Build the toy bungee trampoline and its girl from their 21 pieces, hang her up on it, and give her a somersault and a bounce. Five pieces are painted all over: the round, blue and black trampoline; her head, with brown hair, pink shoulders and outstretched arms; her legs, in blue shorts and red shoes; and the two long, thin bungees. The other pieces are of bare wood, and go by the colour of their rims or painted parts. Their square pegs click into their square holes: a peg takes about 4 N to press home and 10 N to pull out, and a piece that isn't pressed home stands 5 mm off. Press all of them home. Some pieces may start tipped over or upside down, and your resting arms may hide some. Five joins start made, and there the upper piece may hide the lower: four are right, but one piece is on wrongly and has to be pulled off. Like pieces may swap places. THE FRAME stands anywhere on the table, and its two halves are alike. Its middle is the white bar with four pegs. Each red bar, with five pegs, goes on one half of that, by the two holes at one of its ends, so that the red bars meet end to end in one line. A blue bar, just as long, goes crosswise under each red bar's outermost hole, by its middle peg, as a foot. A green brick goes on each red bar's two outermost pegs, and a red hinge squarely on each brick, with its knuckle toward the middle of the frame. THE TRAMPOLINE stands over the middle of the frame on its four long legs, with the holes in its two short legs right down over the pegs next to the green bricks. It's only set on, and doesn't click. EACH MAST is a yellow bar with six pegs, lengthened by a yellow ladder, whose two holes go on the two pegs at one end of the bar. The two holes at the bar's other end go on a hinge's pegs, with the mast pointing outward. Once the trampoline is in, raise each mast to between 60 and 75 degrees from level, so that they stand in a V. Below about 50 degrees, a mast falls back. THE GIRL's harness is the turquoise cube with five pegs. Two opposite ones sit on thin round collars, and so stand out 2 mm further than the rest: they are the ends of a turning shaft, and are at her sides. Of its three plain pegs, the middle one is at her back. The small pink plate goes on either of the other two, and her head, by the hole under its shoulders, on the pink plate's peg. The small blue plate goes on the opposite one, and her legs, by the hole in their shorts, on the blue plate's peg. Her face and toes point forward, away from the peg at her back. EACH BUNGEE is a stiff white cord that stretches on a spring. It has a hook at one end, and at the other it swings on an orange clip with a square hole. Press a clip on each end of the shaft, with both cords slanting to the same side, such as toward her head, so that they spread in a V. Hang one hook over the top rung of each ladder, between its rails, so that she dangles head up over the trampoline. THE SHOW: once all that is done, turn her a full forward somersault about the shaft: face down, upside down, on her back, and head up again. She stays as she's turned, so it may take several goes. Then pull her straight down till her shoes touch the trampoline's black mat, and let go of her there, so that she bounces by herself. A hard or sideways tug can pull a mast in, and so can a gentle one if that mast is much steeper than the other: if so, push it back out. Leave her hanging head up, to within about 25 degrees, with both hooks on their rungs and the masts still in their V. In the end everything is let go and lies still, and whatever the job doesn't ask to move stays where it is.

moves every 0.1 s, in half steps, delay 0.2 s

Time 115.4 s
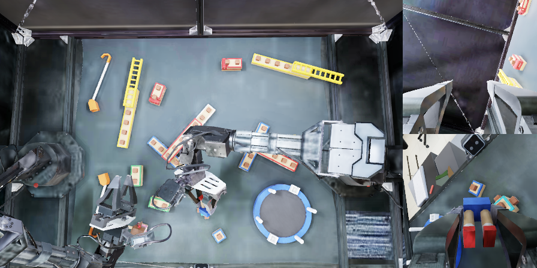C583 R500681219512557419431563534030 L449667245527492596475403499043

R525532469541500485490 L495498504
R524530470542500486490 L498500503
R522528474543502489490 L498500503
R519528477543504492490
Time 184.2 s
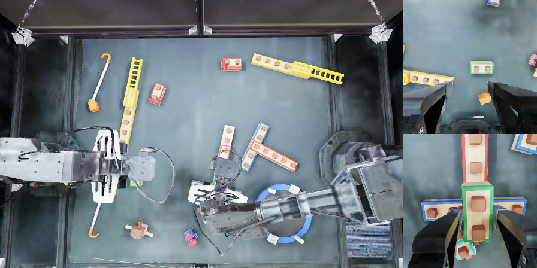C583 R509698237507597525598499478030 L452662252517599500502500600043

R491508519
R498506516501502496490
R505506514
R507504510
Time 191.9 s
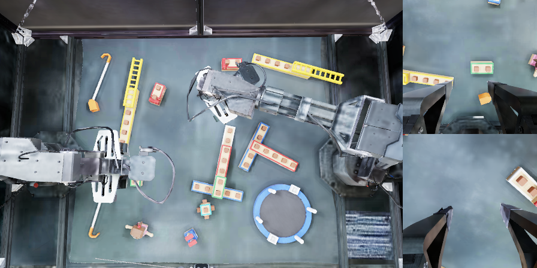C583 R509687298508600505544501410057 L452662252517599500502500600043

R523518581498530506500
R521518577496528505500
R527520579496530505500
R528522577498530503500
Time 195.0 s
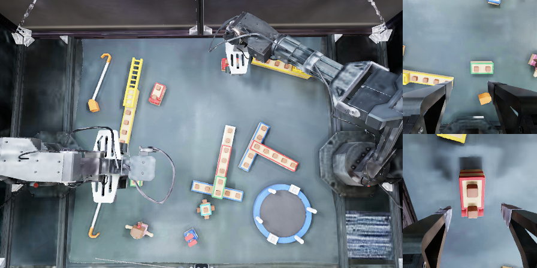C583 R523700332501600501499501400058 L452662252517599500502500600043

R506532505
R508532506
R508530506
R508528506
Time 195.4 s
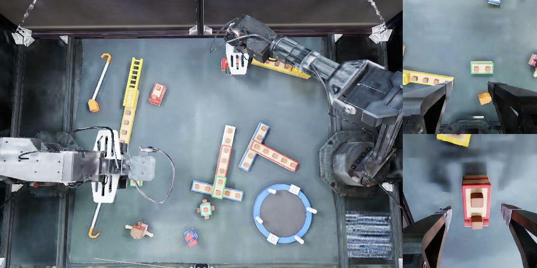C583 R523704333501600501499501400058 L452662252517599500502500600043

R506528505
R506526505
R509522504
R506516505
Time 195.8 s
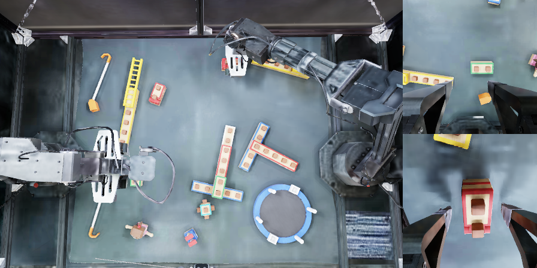C583 R523708333501600501499501400058 L452662252517599500502500600043

R508512503
R506510505
R506510505
R506510505
R506510505
R506510505
R506510505
R506508505
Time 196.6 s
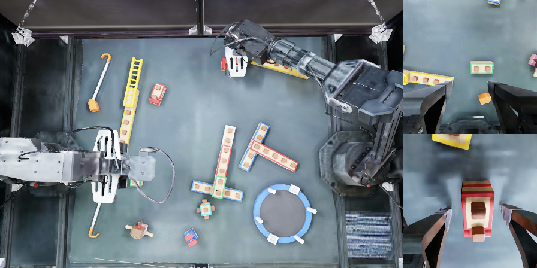C583 R523709333501600501499501400058 L452662252517599500502500600043

R505506504
R505506504
R505504504497500500460
R505504504497500500460
R504504505499500502460
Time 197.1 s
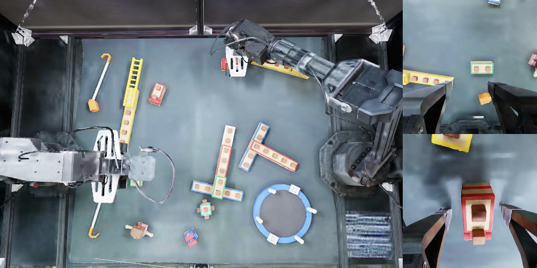C583 R524709333501600500499500400052 L452662252517599500502500600043

R504504505500500500470
R505506504498502499470
R505506504498502499470
R504504505
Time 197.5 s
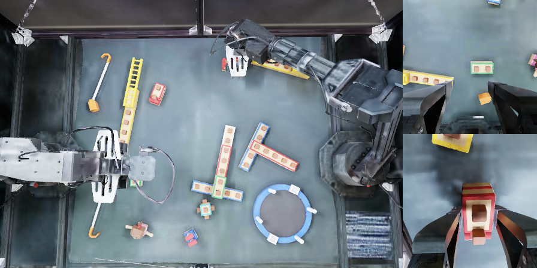C583 R524709333501600500499500400030 L452662252517599500502500600043

R502504504
R502504504
R502504504
R502504504
R502504504
R503506502
R503506502
R504504505
R498484496500488500490
R491462486500476500490
R483458475502464501490
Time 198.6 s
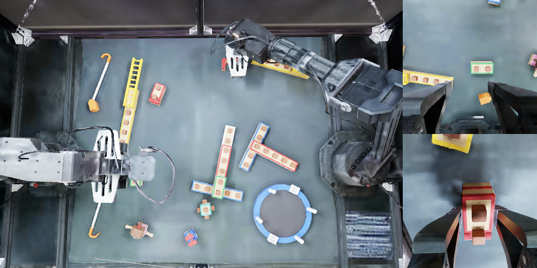C583 R524709333501600499500499400030 L452662252517599500502500600043

R474454471502458504490
R466456465504454505490
R466458465504454505490
R469460465504454505490
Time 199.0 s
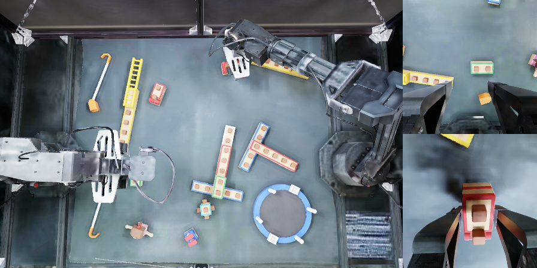C583 R524707330503600497516497401030 L452662252517599500502500600043

R470460466504454505490
R470462466504456505490
R471462464504456505490
R473464463504454505490
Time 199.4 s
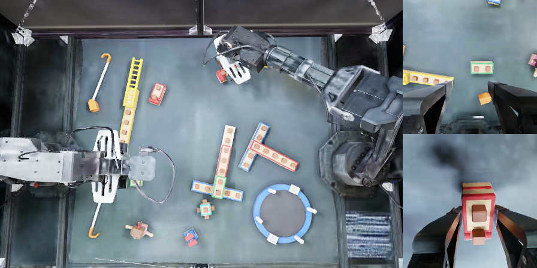C583 R519704323503600497546496411030 L452662252517599500502500600043

R473464463504454505490
R474466461504454505490
R475466462504454505490
R477468461504454505490
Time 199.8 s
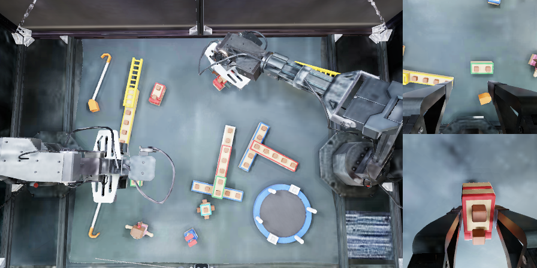C583 R516701318503600498568496427030 L452662252517599500502500600043

R479470460502454504490
R482470460502456504490
R482470460502456504490
R483470458501454506490
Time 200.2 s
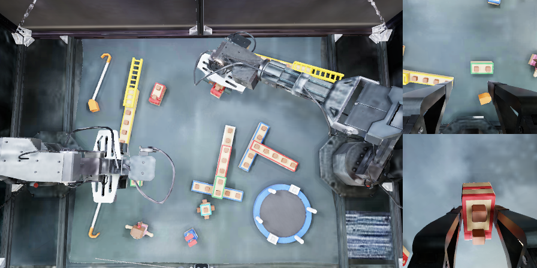C583 R513699312503600498586497449030 L452662252517599500502500600043

R483472458502454504490
R483472458502456504490
R485472457502456504490
R486474458502454504490
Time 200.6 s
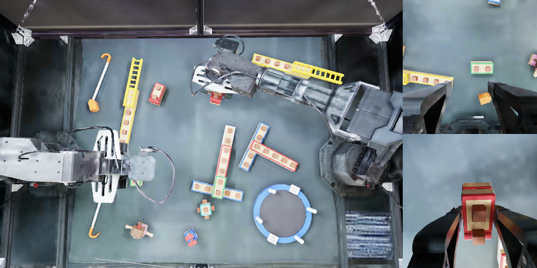C583 R510697306503600498596497474030 L452662252517599500502500600043

R486474458501454506490
R488472459501454506490
R486472458501454506490
R487472456501454506490
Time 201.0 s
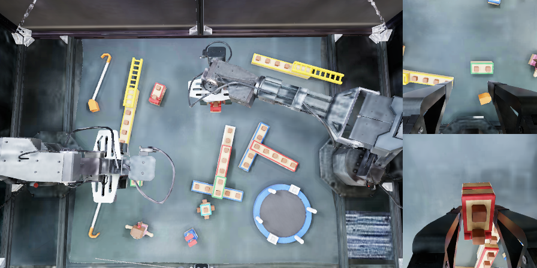C583 R508695299503600498600497501030 L452662252517599500502500600043

R487474456502456504490
R487474456501456506490
R489474457501454506490
R489472457503454507490
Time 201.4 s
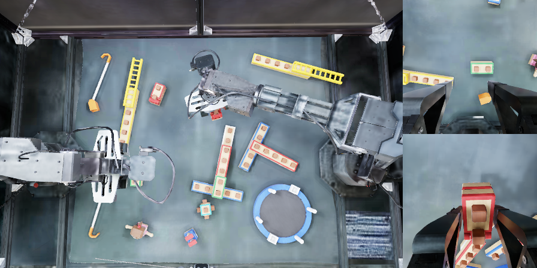C583 R507694293503600498596497528030 L452662252517599500502500600043

R490474456501454506490
R492474457501454506490
R492476457501456506490
R493476455501456506490
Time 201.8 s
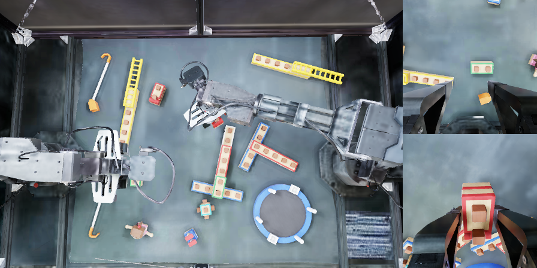C583 R506692288503600499586498551030 L452662252517599500502500600043

R493476455501454506490
R493476458501454506490
R495476456501454506490
R495476456501456506490
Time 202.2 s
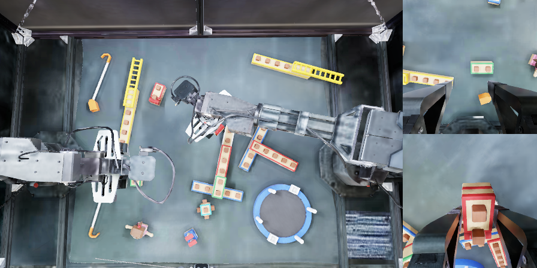C583 R505691281503600499569499572030 L452662252517599500502500600043

R496476458501456506490
R497476456502454504490
R497476456502454504490
R496478458499454504490
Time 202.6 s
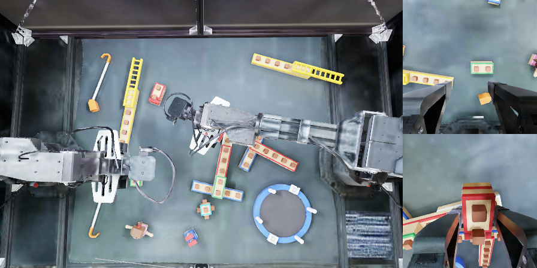C583 R505690275503600499544499590030 L452662252517599500502500600043

R497480456499454504490
R499478457499456504490
R499478457500456507490
R500478456500454507490
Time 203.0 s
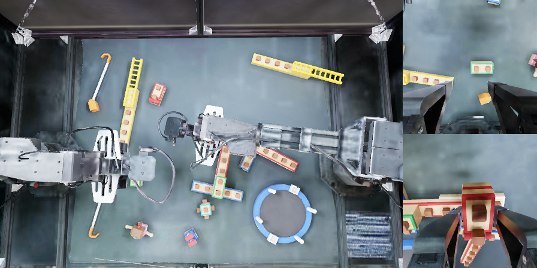C583 R505688269503600500518499598030 L452662252517599500502500600043

R500478456499454504490
R499478457499454504490
R500480456499454504490
R500478456500454507490
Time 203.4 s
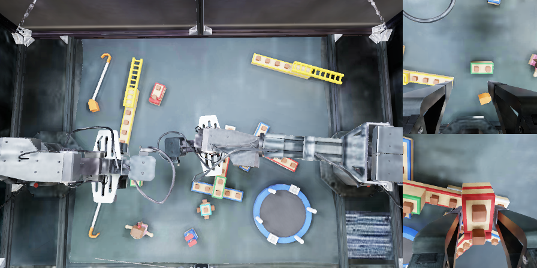C583 R505687263503600500490500600030 L452662252517599500502500600043

R502480457498454506490
R502482457498456506490
R502482457498456506490
R503482455499456504490
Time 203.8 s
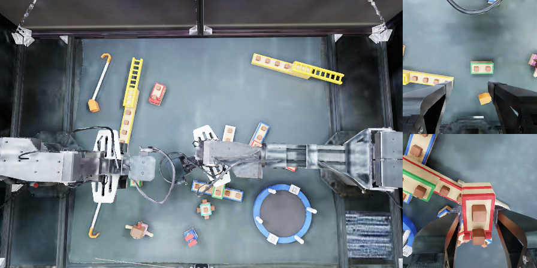C583 R506686257503600500463501593031 L452662252517599500502500600043

R503482455499454504490
R505484456499454504490
R506484458498454506490
R507484456498454503490
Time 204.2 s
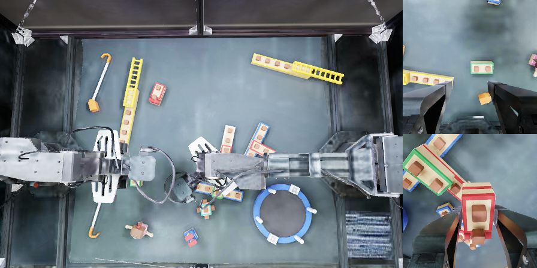C583 R506685251503600501440501580031 L452662252517599500502500600043

R506484458498456506490
R509486457498454503490
R507486456498454503490
R509488457498456503490
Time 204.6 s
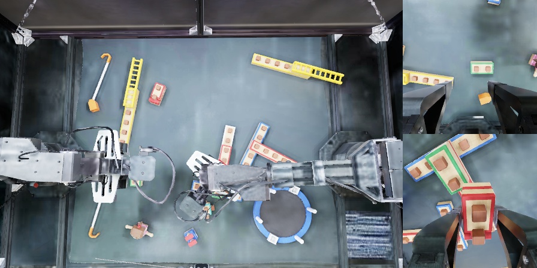C583 R508685246503600501420502560031 L452662252517599500502500600043

R509490457496458505490
R506490468498470506490
R503496475498480503490
R504500481498484503490
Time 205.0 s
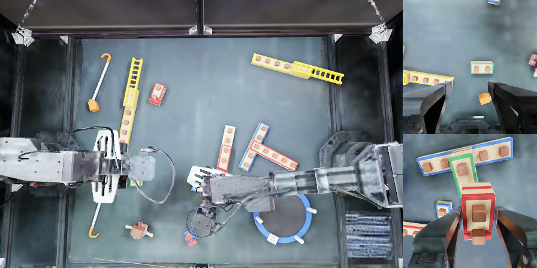C583 R509685240503600501408502538031 L452662252517599500502500600043

R504504481498486503490
R502508480498486503490
R504508478498486503490
R504510478498486503490
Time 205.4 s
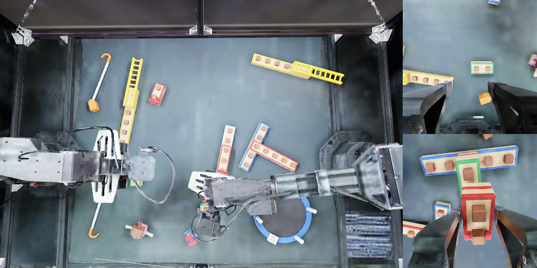C583 R509686239502600501405502530031 L452662252517599500502500600043

R503506482499490502490
R503502485499494502490
R502500487
R501498488
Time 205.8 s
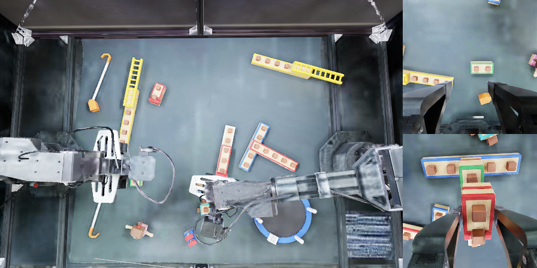C583 R510688237501600501403501525031 L452662252517599500502500600043

R501498488
R501498488
R501498488
R501498488
R501498488
R501498488
R501498488
R501498488
R501498488
R501498488
R501498488
R501498488
R501498488
R501498488
R501498488
R501498488
R501498488
R501498488
R501498488
R501498488
R501498488
R501498488
R502498487
R502498487
R502498487
R501498488
R501498488
R501498488
R501498488
R501498488
R503498490
R502496494
R501496496
R500496497
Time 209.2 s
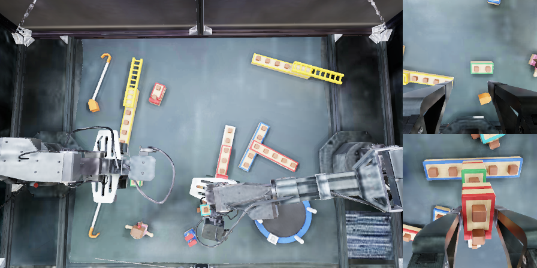C583 R510688236501600501403501524031 L452662252517599500502500600043

R500494497
R500494497
R500494497
R500494497
R500496497
R498496499
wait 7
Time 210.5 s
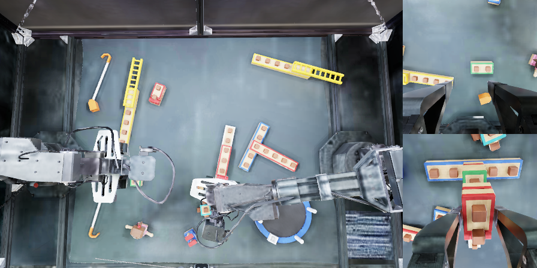C583 R510688236501600500403501523031 L452662252517599500502500600043

hold
R502504497499500502490
R504508495
R505514494
R505516496
R504514498
R503514500
